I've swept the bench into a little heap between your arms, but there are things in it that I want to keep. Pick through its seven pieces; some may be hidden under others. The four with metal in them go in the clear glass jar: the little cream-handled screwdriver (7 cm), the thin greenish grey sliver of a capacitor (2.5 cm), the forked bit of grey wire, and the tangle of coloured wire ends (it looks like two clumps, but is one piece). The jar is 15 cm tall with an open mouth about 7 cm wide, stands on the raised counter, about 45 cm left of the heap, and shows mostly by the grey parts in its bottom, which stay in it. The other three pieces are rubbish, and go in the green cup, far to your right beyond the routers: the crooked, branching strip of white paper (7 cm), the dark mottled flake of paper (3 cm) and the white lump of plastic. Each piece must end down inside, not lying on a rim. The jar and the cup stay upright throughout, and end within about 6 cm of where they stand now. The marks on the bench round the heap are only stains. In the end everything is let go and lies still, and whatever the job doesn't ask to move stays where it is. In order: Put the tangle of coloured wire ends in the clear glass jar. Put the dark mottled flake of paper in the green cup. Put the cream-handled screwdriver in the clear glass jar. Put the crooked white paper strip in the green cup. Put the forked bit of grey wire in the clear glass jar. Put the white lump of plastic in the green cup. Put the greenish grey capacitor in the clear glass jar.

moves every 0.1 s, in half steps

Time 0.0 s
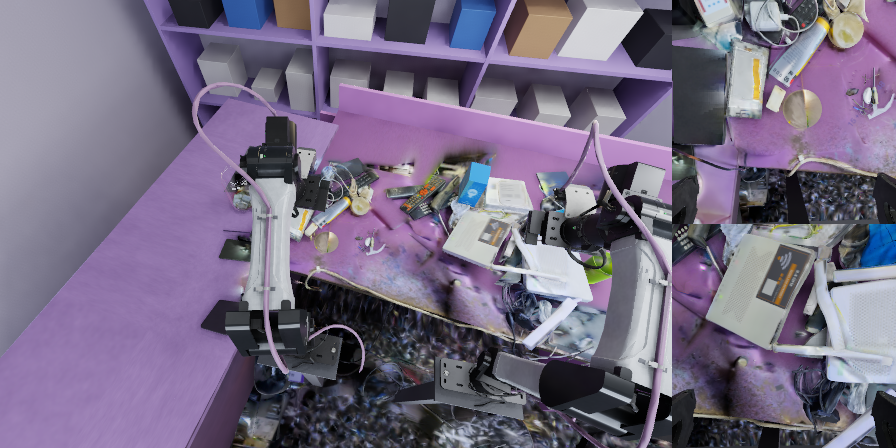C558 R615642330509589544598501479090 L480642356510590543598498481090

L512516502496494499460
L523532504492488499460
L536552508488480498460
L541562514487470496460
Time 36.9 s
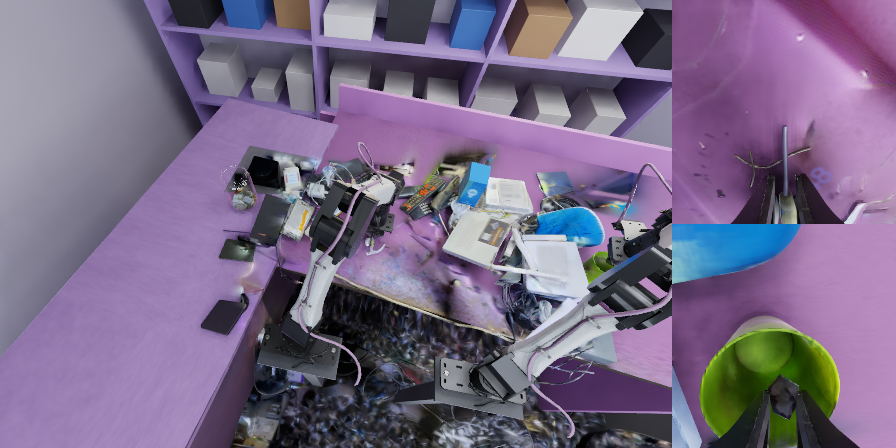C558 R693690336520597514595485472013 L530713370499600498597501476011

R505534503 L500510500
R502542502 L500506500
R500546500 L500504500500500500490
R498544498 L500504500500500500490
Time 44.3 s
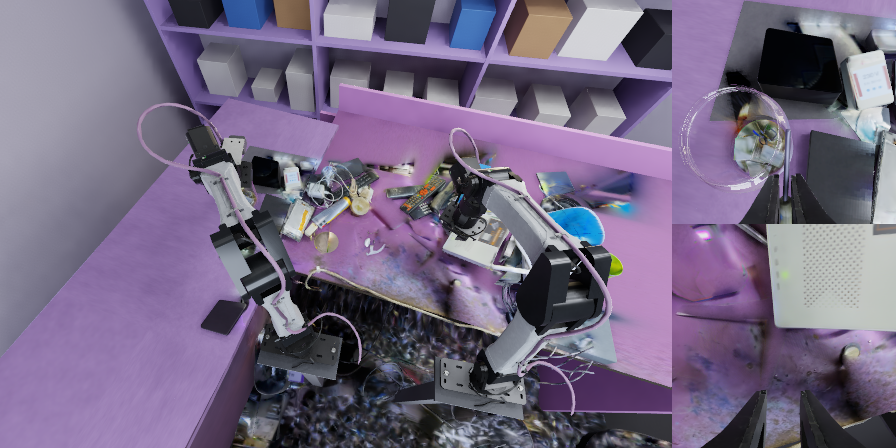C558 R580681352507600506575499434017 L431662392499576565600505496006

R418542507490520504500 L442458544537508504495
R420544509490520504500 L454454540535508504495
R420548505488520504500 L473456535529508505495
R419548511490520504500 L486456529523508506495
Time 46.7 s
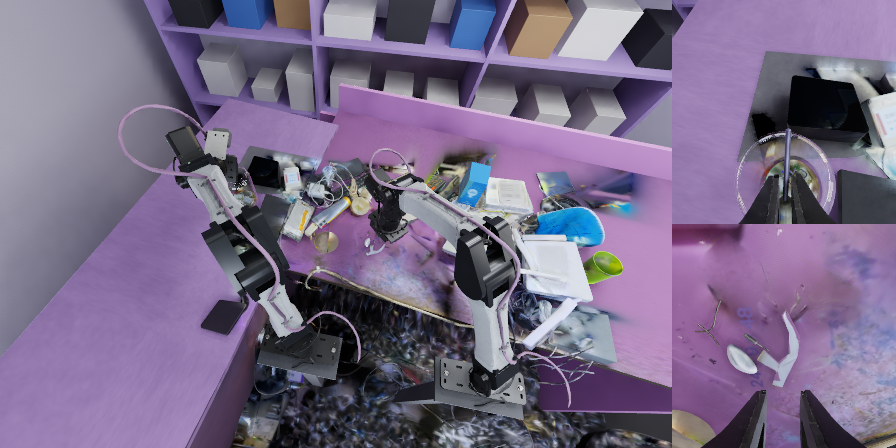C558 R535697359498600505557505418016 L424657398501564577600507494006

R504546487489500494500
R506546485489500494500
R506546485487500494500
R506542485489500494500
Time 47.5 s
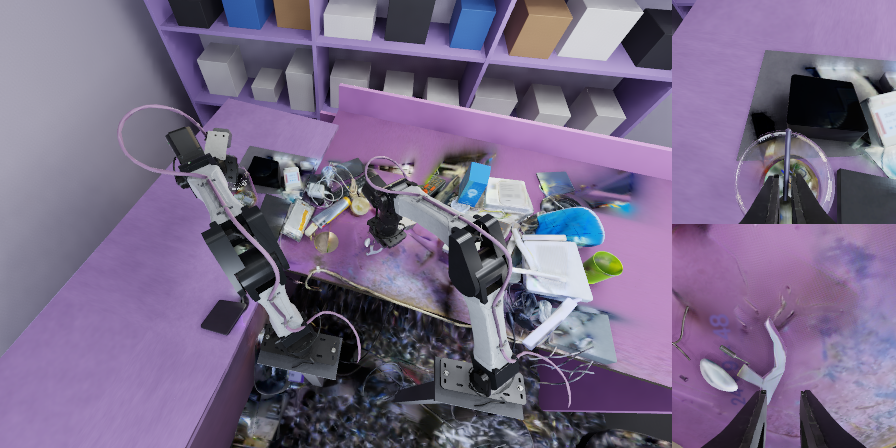C558 R536703357501600499558499418016 L424657397501564577600507494006

R500496502
R500496502
R500496502
R500496502
R502496502
R500496502
R500496502
hold
R500512502 L495508507
R498526502 L490516514
R496542501 L487524520
R496556499 L484532525
R496558501 L482540527
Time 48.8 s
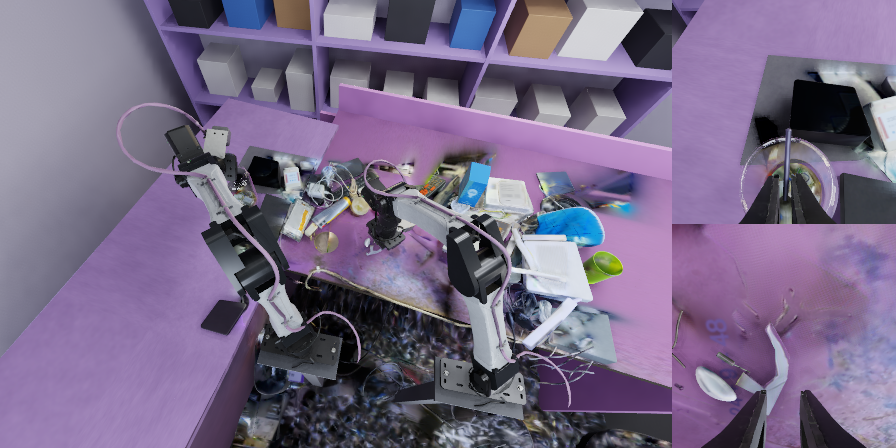C558 R535707357500600500558500418016 L423656399500563578600508494006

R496554501 L482546527
R498538502 L487540520
R500524502 L488530516
R500516500 L492524513
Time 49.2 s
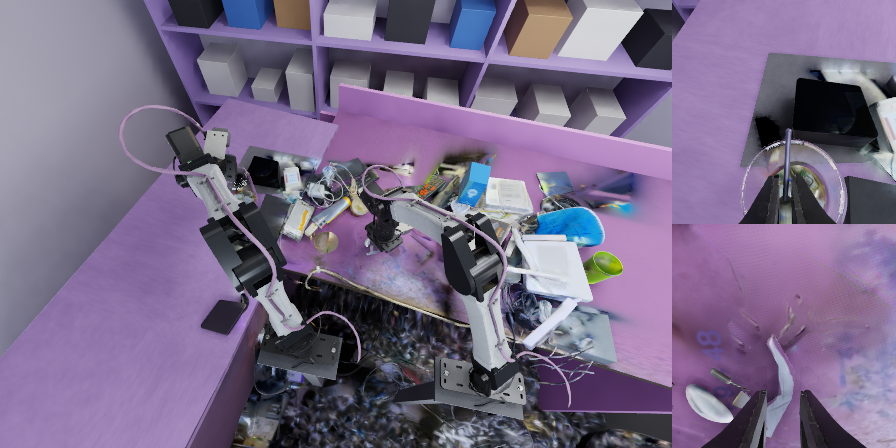C558 R535711357500600501558501418016 L422658400500563577600507494006

R502516498 L492526513
R502516498 L492526513
R503516495 L492526513
R503522495 L491538510
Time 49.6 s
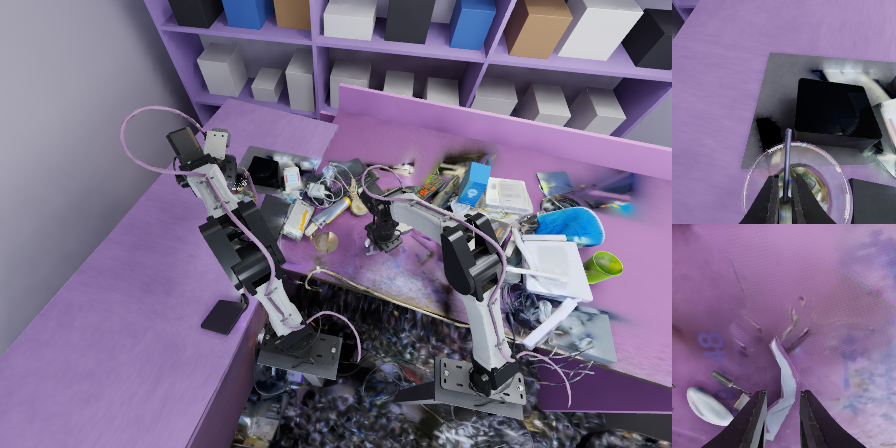C558 R535711358500600501558501418016 L422660401500563577600507494006

R503524495 L493542505
R500518498 L494544501
R500510500 L497554496
R498504502500500500483 L497558496
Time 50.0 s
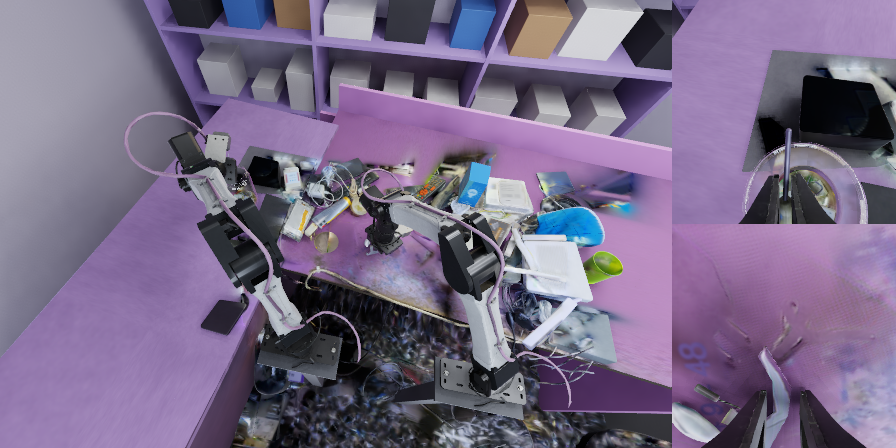C558 R535714357501600500557499418012 L420664402500563578600508494006

R498506502500500500483 L497554496
R500504500498500500493 L499540496
R500504500498500500493 L501528494
R500484500498500500493 L503522495498500498514
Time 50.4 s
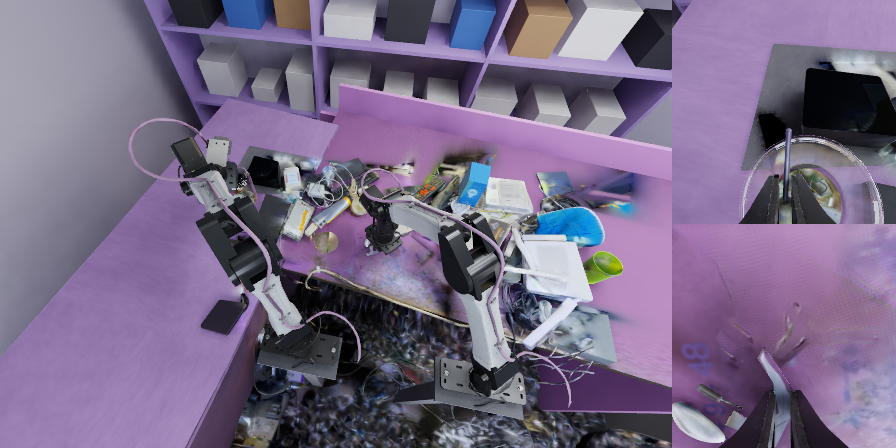C558 R535714357501600500557500418007 L419667402499562578599508494007

R500464500 L505520493496500499510
R500442500 L505522493495500497507
R500428500 L507522491495500497500
R500432500 L507520493
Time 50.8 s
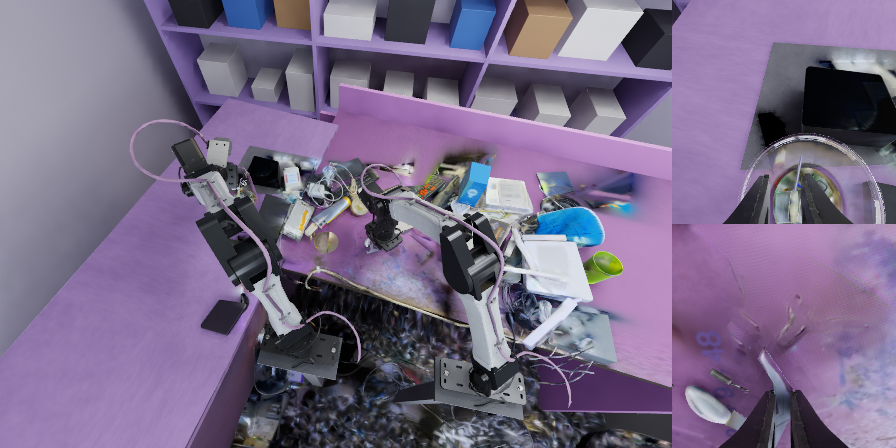C558 R535710357501600499557498418007 L420669402500563578600508494015

R502434498 L504494499
R502432498 L503468506
R500438500 L503462506
R500446500 L505464505
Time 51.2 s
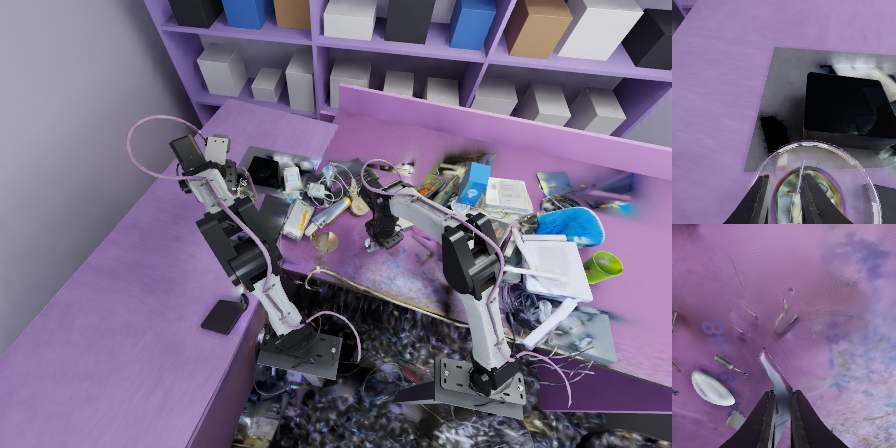C558 R535707357502600497557496418007 L419665403499562578599509494015

R500452500505500503493 L510478500
R498454502507500505493 L512482498495500497500
R497454505507500505493 L510482498
R497454505507500505493 L508484499
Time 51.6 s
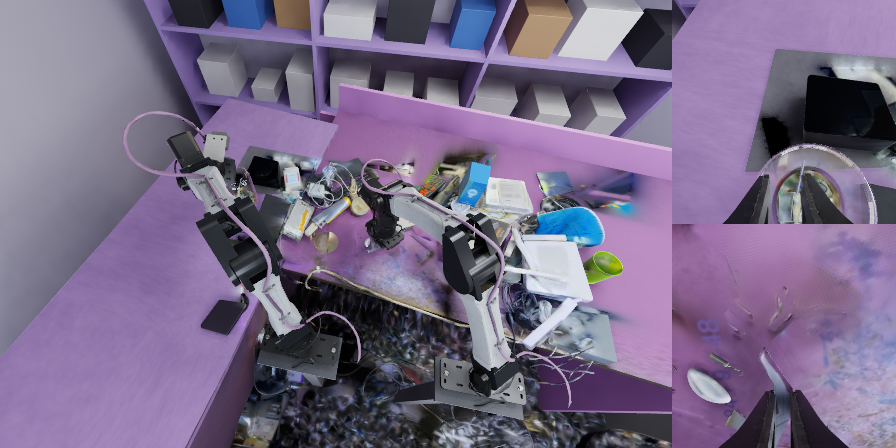C558 R536706356503600496557495418007 L419664403499563578600508495015

R497458507507500505493 L508488499
R497468507507500505493 L508488499
R499484504 L508486501
L508486501
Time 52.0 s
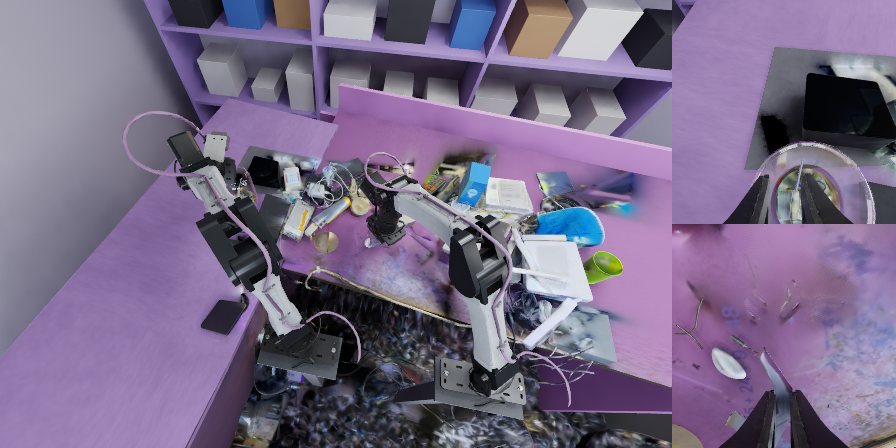C558 R535700357500600500557500418007 L419664402499564577600508495015

R500506498 L506486501
R500508498 L506490501
R500508498 L504492499
R500508498 L502494500
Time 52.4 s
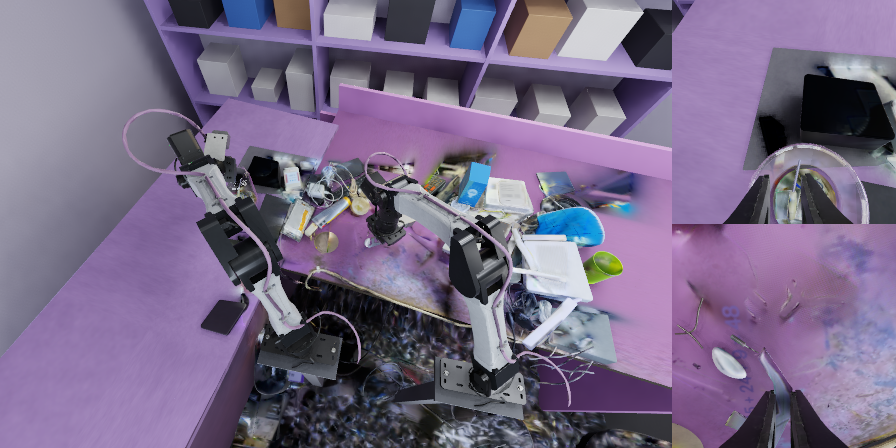C558 R535700357500600500557500418007 L420663402500564577600507494015

R500508498 L500494500
R500508498 L500492500
R502508498 L500494500
R500506498 L500494500
R500506498 L500494500
R500506500 L500494500
R500506500 L500494500
R500506500 L500494500
R502506500 L500494500
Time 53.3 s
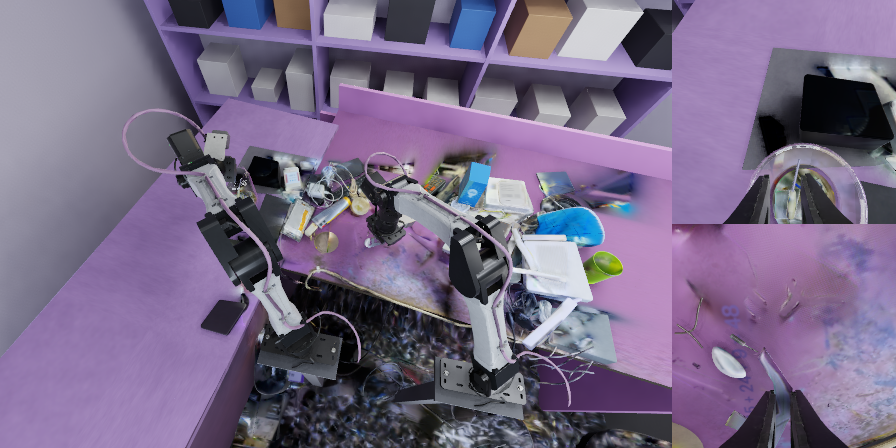C558 R535700357500600500557500418007 L420663402500564577600507495015

R502506500 L500496500
R502506500
hold
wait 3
R520496497499500496493 L522498496494506503495
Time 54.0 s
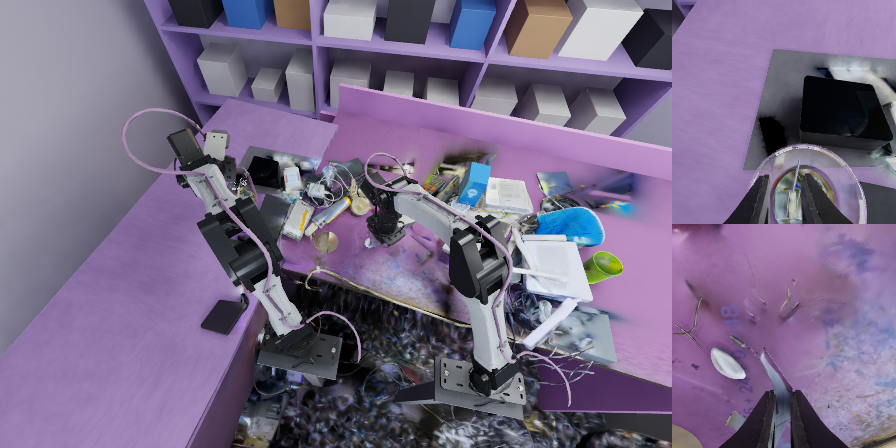C558 R535700357500600500557500418007 L420662402500564577600507495015

R539488494501500494493 L543498489491514506495
R563476490505500491493 L570496483485520510500
R580456493510500488493 L583498474482526513500
R587432502518498489493 L588508467476528514500
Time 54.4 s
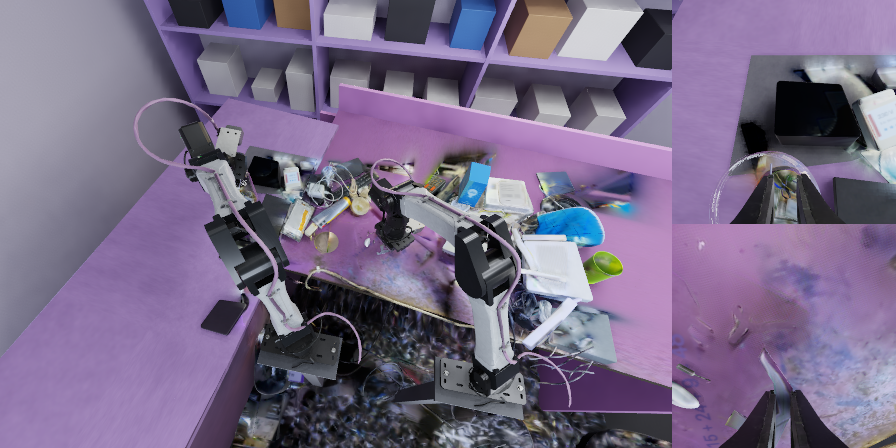C558 R544702353505600496557493418007 L431658402503566575598513484011

R586422508522498488493 L587522462472528513500
R588428504522496488493 L587536460469528511500
R589438502520496487493 L586540458470528513500
R591444499518496485493 L586542458470528513500
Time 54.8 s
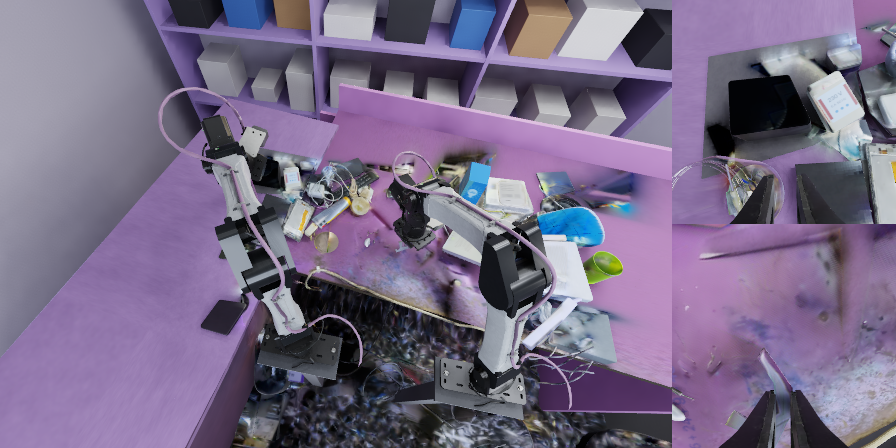C558 R557695351510599502556496417007 L445658399509573568593518469011

R591442501518496485493 L586548454470526513500
R591442501518496485493 L582558454468526513500
R593442499517496483493 L579566453468524513500
R593444497517496483493 L576568455468524513500
